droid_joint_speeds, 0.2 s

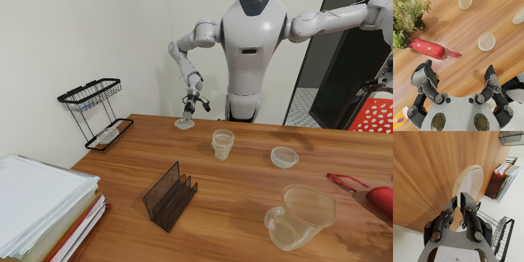R joints -143 -35 86 -133 -130 -2 40, 249 -308 70, 75 -4 -66, 65 -5 75, 7. L joints 60 9 -59 -104 -2 -24 -39, 435 413 302, 52 -33 -79, -54 -84 0, 113. Camera 1023 -32 565, -78 -22 -58, -25 97 -4

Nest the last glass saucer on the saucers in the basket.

[0.11, -0.04, 0.38, 0.04, 0.52, -0.19, 0.08, 1.00, 0.00, 0.00, 0.00, 0.00, 0.00, 0.00, 0.00, 0.06]
